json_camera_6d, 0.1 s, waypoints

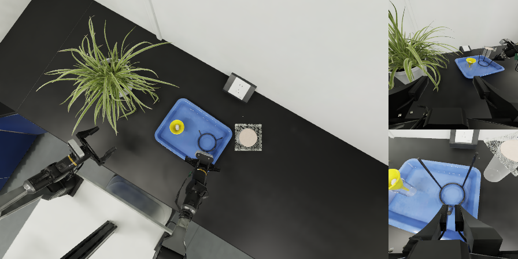R 49 119 1031, 20 -54 82, 95 30 -3, 5. L -378 42 932, 75 -58 32, 63 77 -8, 96. Camera 1126, 0 -12 -99
{"right": {"position": [0.049, 0.119, 1.031], "rotation": [0.224, -0.788, -0.574, 0.955, 0.296, -0.033], "gripper": 0.005}, "left": {"position": [-0.378, 0.042, 0.932], "rotation": [0.203, -0.264, -0.943, 0.630, 0.772, -0.081], "gripper": 0.096}}

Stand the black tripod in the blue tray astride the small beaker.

{"right": {"position": [0.050, 0.119, 1.030], "rotation": [0.221, -0.787, -0.576, 0.955, 0.294, -0.034], "gripper": 0.000}, "left": {"position": [-0.378, 0.041, 0.932], "rotation": [0.196, -0.269, -0.943, 0.636, 0.767, -0.086], "gripper": 0.097}}
